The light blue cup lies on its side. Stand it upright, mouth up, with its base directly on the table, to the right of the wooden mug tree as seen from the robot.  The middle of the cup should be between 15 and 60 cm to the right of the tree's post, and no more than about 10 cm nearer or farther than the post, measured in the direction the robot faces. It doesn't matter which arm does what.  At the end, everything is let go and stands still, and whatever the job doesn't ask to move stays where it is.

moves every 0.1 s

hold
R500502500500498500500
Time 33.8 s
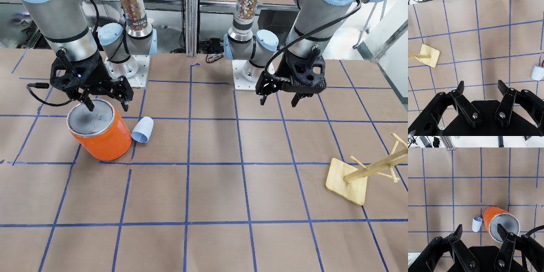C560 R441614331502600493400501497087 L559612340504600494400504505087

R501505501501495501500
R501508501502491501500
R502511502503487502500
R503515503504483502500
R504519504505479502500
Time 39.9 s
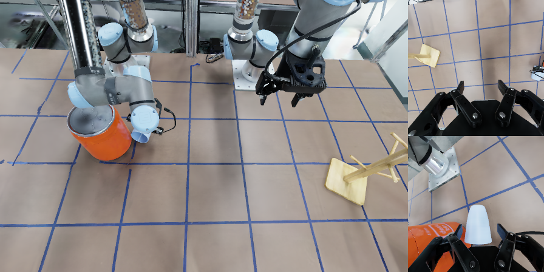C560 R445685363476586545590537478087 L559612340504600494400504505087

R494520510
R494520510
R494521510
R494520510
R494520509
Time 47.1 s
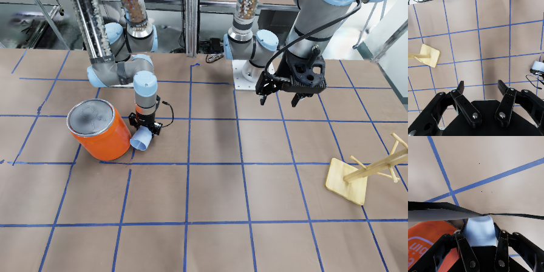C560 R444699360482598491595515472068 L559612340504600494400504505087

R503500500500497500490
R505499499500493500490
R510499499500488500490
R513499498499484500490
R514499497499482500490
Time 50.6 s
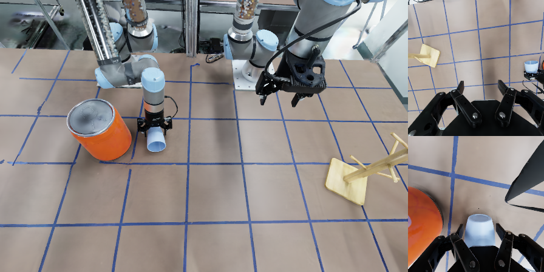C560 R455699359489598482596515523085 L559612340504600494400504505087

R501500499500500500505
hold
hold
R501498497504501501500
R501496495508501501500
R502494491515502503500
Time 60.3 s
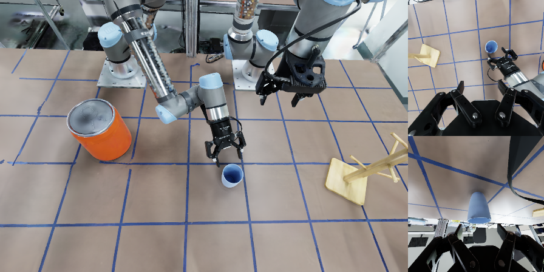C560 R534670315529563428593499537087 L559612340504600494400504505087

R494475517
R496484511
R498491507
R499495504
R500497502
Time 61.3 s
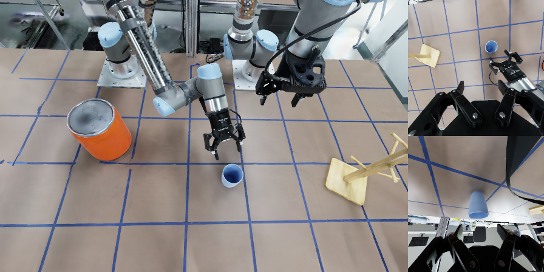C560 R533665319529563428593499537087 L559612340504600494400504505087

hold
hold
hold
hold
hold
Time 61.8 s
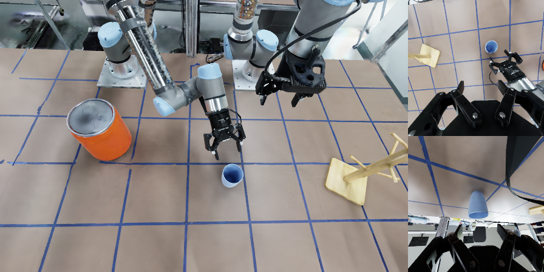C560 R533665319529563428593499537087 L559612340504600494400504505087

hold
hold
hold
hold
hold
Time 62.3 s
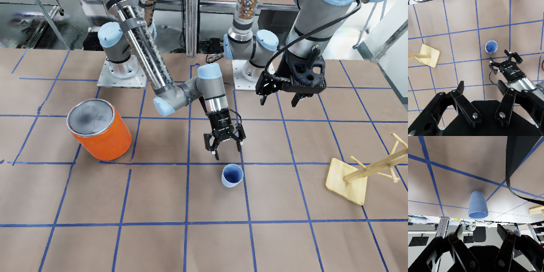C560 R533664319529563428593499537087 L559612340504600494400504505087

done
